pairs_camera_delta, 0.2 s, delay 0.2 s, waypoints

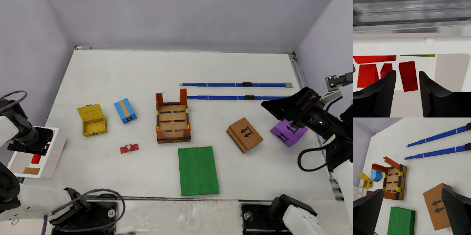R 298 -33 565, -45 -62 65, 74 14 65, 91. L -494 108 708, -39 35 85, 8 -91 42, 34. Camera 706, -1 -45 -89

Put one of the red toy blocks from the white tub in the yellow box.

R: position x=+0 y=+0 z=+0 rotation rx=+0.0 ry=+0.0 rz=+0.3 grip=+1 | L: position x=-2 y=+3 z=+9 rotation rx=+0.3 ry=+0.5 rz=-0.5
